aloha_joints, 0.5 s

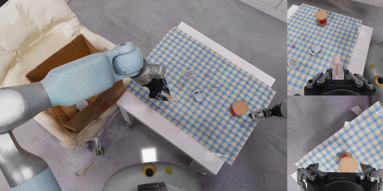R joints -71 -51 -4 114 -64 23 17, 324 -474 150, 17 2 -99, -18 98 -1, 103. L joints 130 69 -95 -90 -61 21 51, 414 -104 189, -20 -48 -86, -92 39 0, 25. Camera 171 18 1075, 28 -3 -96, -10 -99 0
[2.266, 1.197, -1.653, -1.563, -1.072, 0.374, 0.892, 0.24, -1.243, -0.897, -0.071, 1.994, -1.119, 0.403, 0.293, 1.00]

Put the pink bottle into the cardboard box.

[2.157, 1.130, -1.611, -1.507, -1.006, 0.324, 1.061, 0.00, -1.243, -0.897, -0.071, 1.994, -1.119, 0.403, 0.293, 1.00]
